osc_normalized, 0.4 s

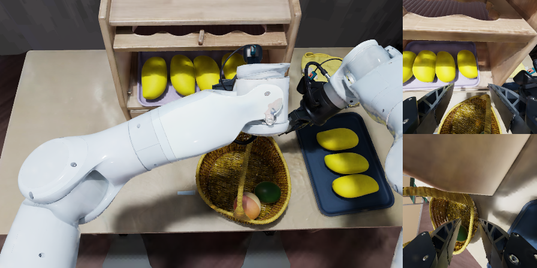R 484 -228 124, -19 56 -81, 40 -71 -58, 33. L 529 -109 270, 59 -6 -80, 0 -100 7, 67. Camera 149 1 870, 41 -1 -91, -1 -100 1

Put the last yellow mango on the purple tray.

[0.006, -0.001, 0.028, 0.007, -0.002, 0.006, 0.18, -0.028, -0.015, 0.031, -0.001, 0.002, -0.004, -0.62]
